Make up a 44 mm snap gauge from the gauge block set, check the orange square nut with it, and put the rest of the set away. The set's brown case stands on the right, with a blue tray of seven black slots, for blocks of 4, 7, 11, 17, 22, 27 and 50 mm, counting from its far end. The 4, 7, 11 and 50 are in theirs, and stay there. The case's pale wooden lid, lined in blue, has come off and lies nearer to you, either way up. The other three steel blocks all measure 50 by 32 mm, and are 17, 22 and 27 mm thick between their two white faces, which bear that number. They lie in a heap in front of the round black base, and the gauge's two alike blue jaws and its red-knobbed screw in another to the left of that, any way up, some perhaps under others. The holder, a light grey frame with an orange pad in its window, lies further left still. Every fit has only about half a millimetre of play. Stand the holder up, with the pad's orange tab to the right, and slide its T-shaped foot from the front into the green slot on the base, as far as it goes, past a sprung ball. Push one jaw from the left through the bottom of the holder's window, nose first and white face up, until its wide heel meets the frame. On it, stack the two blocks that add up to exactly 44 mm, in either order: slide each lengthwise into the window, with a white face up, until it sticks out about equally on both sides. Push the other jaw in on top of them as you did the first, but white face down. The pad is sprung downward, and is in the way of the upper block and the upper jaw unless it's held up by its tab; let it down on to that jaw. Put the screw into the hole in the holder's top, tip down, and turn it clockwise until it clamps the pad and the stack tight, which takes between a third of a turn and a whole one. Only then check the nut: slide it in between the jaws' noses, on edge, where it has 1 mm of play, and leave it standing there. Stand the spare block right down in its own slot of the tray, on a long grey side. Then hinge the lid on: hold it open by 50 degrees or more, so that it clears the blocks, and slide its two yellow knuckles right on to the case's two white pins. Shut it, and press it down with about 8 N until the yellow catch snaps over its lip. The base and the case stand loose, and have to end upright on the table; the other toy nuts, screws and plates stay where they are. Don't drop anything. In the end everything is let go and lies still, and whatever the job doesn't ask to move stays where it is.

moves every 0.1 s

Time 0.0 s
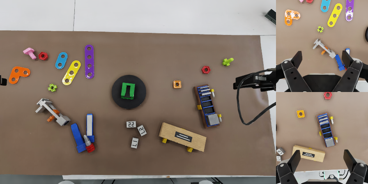C580 R589611272499600500600501492088e600556154 L388608275499600509600501501087e397556150

L501502499500502501467
L502504498500505501467
L504510494501511504469
L505516491502517506485
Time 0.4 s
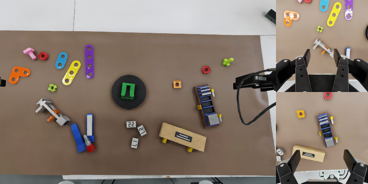C580 R589611272499600500600501492088e600556154 L389609275499600509600501496055e397556150

L507523485503525509500
L509528479504531511500
L511532472504537514500
L512534468504541515500
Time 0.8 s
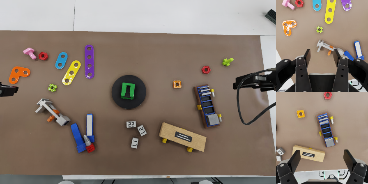C580 R589611272499600500600501492088e600556154 L392618272493599511593511466054e397556144

L512536465503544516500
L512537465503545517500
L512538465502545518500
L512538466501545518500
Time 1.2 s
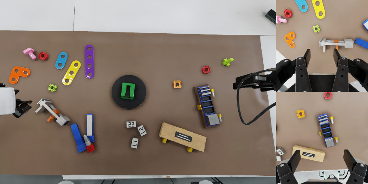C580 R589611272499600500600501492088e600556154 L397630265483597517567524429054e397555134

L512538467500544519500
L512537468499544519500
L512536468498544520500
L513535469498544520500
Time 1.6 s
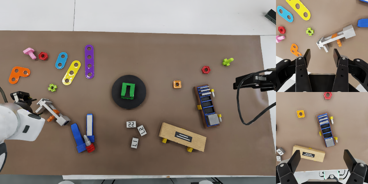C580 R589611272499600500600501492088e600556154 L401642257474594522525529408054e396556127

L513535469497543521500
L513535470496543521500
L513535470494542522500
L513534471493542522500
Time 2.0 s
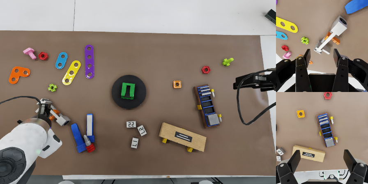C580 R589611272499600500600501492088e600556154 L406654249465589529479522405054e395556123

L511534474493539521500
L510534477493536520500
L506532482494530517500
L504531486495525514500
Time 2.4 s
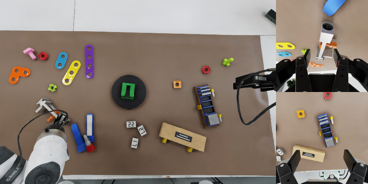C580 R589611272499600500600501492088e600556154 L409665243458584534445507417054e396556123

L502527493497518510500
L501524498498513507500
L500519502499509504500
L499516504499505502500
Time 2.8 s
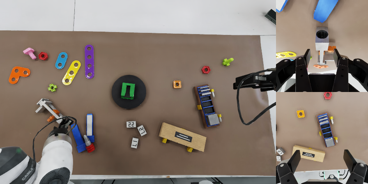C580 R589611272499600500600501492088e600556154 L409671241457582537435500424054e396556124

L499511505500503501500
L498507505
L498505505
L498504505
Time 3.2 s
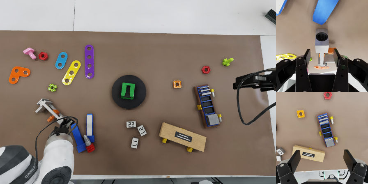C580 R589611272499600500600501492088e600556154 L409672241457582537434499424054e397556125

L499503505
L499503505
L499504504
L499503502
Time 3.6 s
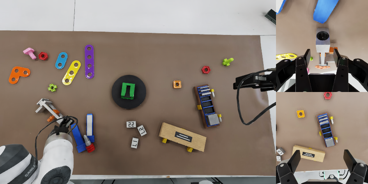C580 R589611272499600500600501492088e600556154 L408673242457582538433500425054e397556126

L500503501
hold
hold
hold
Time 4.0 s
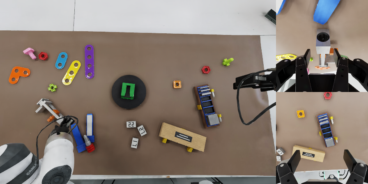C580 R589611272499600500600501492088e600556154 L409674242457582538434500425054e397556126

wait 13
L499500500
L499502500
L497507501
L496511501
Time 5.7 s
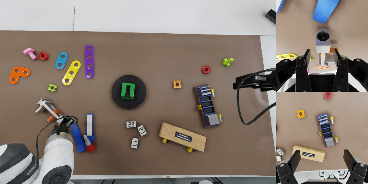C580 R589611272499600500600501492088e600556154 L408674242456581539434500425054e397556127

L496517501
L496523500
L498524499
L499523499
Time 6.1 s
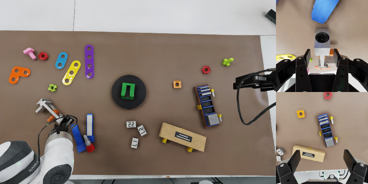C580 R589611272499600500600501492088e600556154 L406677243456581539434501425054e398556129

L500519500
L500515500
L501511500
L501509500
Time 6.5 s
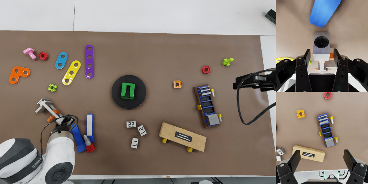C580 R589611272499600500600501492088e600556154 L406680243456581539434500425054e399555132

L501507500
L501507500
L501507500
L501507500
L501506500
L501505500
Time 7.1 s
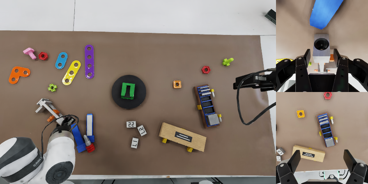C580 R589611272499600500600501492088e600556154 L406681243457582538434500425054e399555133

L501502501
hold
L500498502
L500498502
L500498502
L500498502
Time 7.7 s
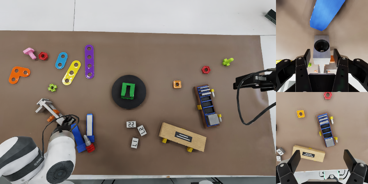C580 R589611272499600500600501492088e600556154 L406682243457582538434500425054e399555133

hold
hold
hold
L499500499499500500460
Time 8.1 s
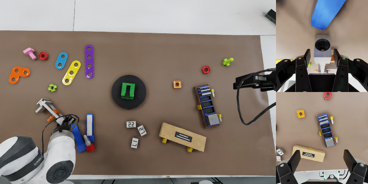C580 R589611272499600500600501492088e600556154 L407681243457582538434500425053e399555133

L499500499499500500460
L499500499499500500460
L499500499499500500463
L499500499499500500466
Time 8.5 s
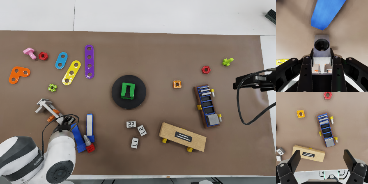C580 R589611272499600500600501492088e600556154 L407681243457582538434500425034e399555133

L499500499499500500466
L499500499499500500465
hold
hold
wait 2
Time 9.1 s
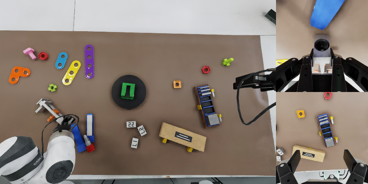C580 R589611272499600500600501492088e600556154 L406681243457582538433500425034e399555133

hold
hold
hold
hold
L500497500
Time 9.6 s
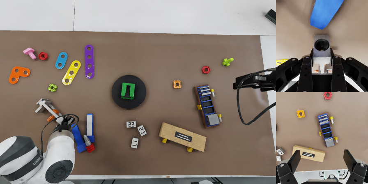C580 R589611272499600500600501492088e600556154 L406681243457582538434500425034e399555134

L499495501
L496487503
L493479505501500501490
L489468510
